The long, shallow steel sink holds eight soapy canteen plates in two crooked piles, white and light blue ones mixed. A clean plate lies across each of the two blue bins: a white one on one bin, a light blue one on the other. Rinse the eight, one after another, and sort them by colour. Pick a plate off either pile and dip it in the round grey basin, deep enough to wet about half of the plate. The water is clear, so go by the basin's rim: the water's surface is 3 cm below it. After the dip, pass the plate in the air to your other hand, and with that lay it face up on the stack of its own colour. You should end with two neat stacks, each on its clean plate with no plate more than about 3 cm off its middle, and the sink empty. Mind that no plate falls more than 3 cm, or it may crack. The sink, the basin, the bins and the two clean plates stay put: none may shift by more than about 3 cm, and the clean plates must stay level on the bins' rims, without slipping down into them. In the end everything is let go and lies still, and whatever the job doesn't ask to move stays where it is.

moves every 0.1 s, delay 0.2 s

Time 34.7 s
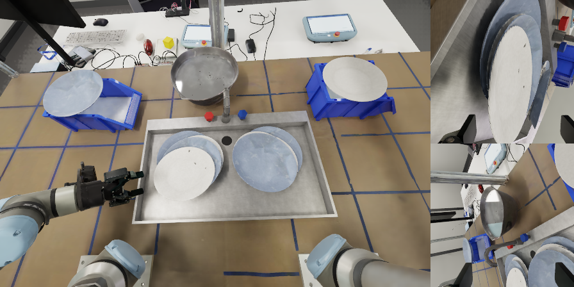C566 R616573328426552542545585474087 L440642276581548533531416545087

L501512497500500501460
L501513497500500501466
L501513497500500501482
L501513497500500501484
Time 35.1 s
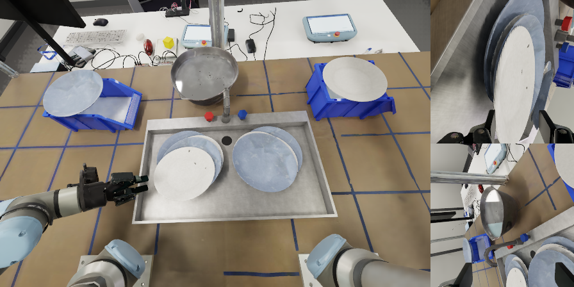C566 R616573328426552542545585474087 L440645275581549534531416545047

L501513497500501501486
L501513497500501501494
L506513499
L510513502
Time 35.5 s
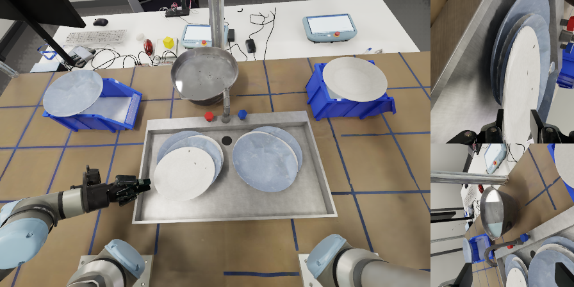C566 R616573328426552542545585474087 L440648275580549534532417545030

L515513504
L517512506
L517511506
L515509505
